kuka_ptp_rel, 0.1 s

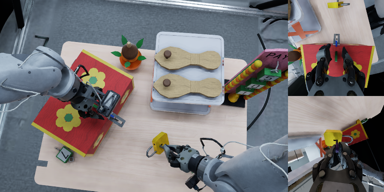R joints 23 -77 -87 -125 -147 0 52, 257 -74 120, 29 71 -64, -68 63 38, 8. L joints -36 -56 64 -99 41 -37 18, 347 142 205, -19 -52 -84, -93 36 -1, 32. Camera 230 0 943, 24 3 -97, 12 -99 0

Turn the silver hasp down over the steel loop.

R: GRIP(0.0)
L: PTP_REL {A1 0.11, A2 -0.06, A3 -0.06, A4 0.19, A5 0.25, A6 0.02, A7 0.16}
L: GRIP(31.5)
